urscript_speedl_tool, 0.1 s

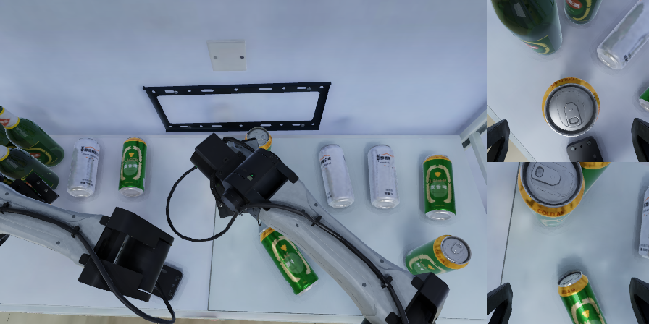R -2 596 244, 7 92 38, 97 -14 18, 98. L -470 583 201, -30 92 26, 66 0 75, 98. Camera 787, -4 88 47, 100 5 0

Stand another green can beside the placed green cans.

speedl(in_tool([-0.087, 0.018, 0.034, 0.24, -0.52, -0.43]), a=5) # right
rq_move(1) # right
speedl(in_tool([0.000, 0.000, 0.000, 0.00, 0.00, 0.00]), a=5) # left
rq_move(0) # left
